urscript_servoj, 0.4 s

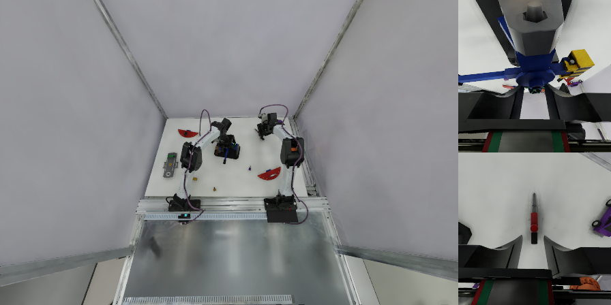R joints 4 124 95 -26 -11 -15, 523 -248 65, 56 23 -80, 38 -92 0, 49. L joints -31 131 117 -64 11 -110, 398 -14 98, 7 -27 -96, 97 -19 13, 44. Camera -146 2 970, 49 1 -87, -1 -100 -2
servoj([0.0629, 2.1654, 1.6662, -0.4520, -0.1922, -0.2699]) # right
rq_move(112) # right
servoj([-0.5470, 2.2933, 2.0457, -1.1171, 0.1872, -1.9242]) # left
rq_move(127) # left

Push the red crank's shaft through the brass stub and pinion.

servoj([0.0622, 2.1956, 1.7096, -0.4295, -0.2196, -0.2839]) # right
rq_move(116) # right
rq_move(255) # left
